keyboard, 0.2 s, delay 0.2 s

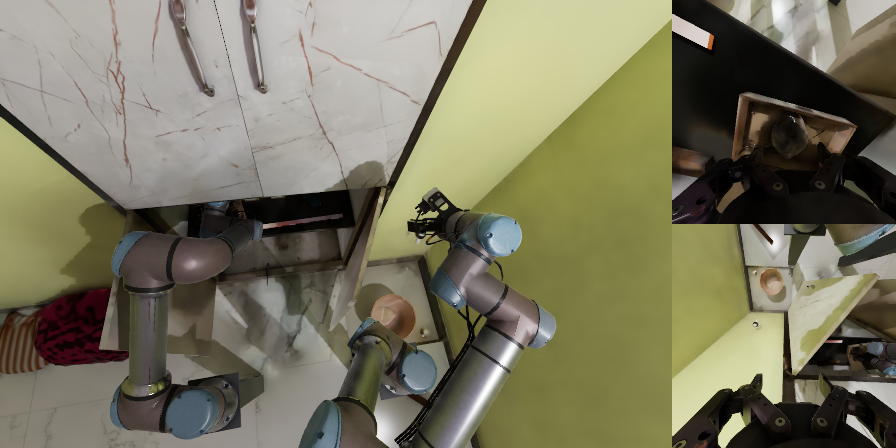R 319 786 358, -8 87 48, -98 0 -18, 87. L -401 1353 629, -20 95 26, -79 0 -61, 85. Camera 1399, 8 92 39, 100 -9 0

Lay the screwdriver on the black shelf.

L> r1 z3
